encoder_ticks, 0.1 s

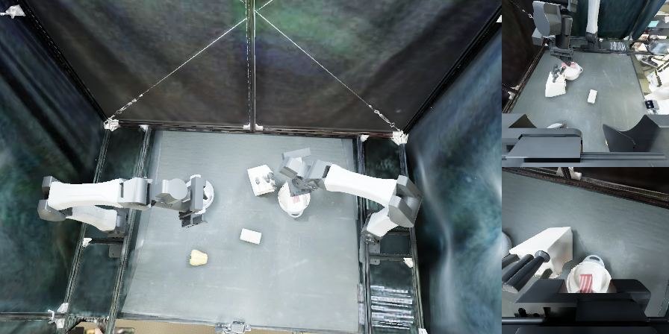R joints -18 88 67 -51 11 48, 127 -177 106, 30 20 -93, 29 -95 -12, 21. L joints -1 73 74 -42 0 0, 20 121 239, 4 -75 -66, -100 -5 -1, 74. Camera -277 -51 1341, 38 2 -93, 3 -100 -1
1846,3046,2810,1469,2169,2597,21,2040,2877,2888,1565,2049,2053,74

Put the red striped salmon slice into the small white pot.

1842,3051,2755,1524,2166,2591,0,2040,2877,2888,1565,2049,2053,74
